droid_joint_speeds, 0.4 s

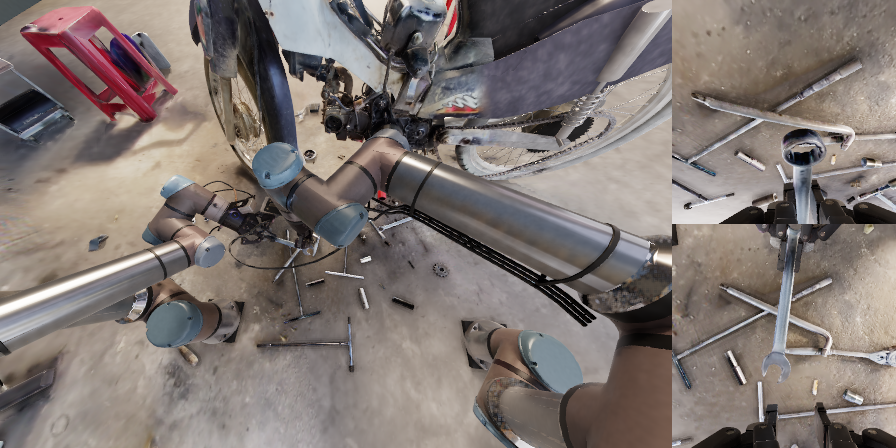R joints 144 -70 78 -98 -90 152, 269 117 254, 0 -1 -100, 99 -13 0, 32. L joints 65 -101 143 -143 -134 77, 287 282 160, -18 -69 -70, 96 -26 0, 14. Camera 72 -2 782, 41 8 -91, 8 -100 -6

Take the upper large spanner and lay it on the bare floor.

[-0.11, -0.24, 0.13, 0.12, 0.00, -0.26, 0.63, 0.00, 0.00, 0.00, 0.00, 0.00, 0.00, 1.00]
